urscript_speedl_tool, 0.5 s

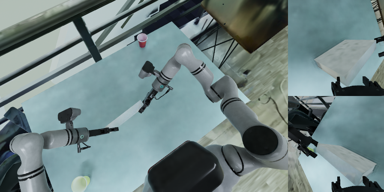R -5 679 189, -47 78 -42, 22 56 80, 64. L -159 678 69, 55 81 19, 81 -57 10, 64. Camera 855, 0 94 34, 100 0 0

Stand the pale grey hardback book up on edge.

speedl(in_tool([0.037, 0.022, 0.001, 0.01, 0.00, 0.00]), a=5) # right
rq_move(0) # right
speedl(in_tool([0.036, -0.019, -0.008, 0.00, 0.00, 0.00]), a=5) # left
rq_move(2) # left
